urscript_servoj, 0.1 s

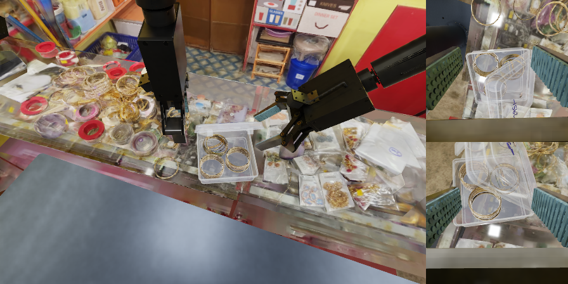R joints 8 56 -84 132 71 -58, 401 2 120, -17 65 -74, 97 25 0, 73. L joints -37 62 -90 56 -106 4, 333 160 165, -1 -1 -100, 95 33 -1, 71. Torso joints 130. Base. Head 19 57. Camera 108 19 497, 52 17 -84, 32 -95 1
servoj([0.1447, 0.9785, -1.4739, 2.2993, 1.2378, -1.0168]) # right
rq_move(35) # right
servoj([-0.6443, 1.0832, -1.5687, 0.9742, -1.8525, 0.0671]) # left
rq_move(41) # left
set_torso([0.130])
set_base([0.000, 0.000, 0.0000])
set_head([0.3272, 0.9983])

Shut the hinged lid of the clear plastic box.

servoj([0.1410, 0.9594, -1.5152, 2.2568, 1.2155, -0.9675]) # right
rq_move(31) # right
set_base([0.000, 0.000, 0.0004])
set_head([0.3259, 0.9969])
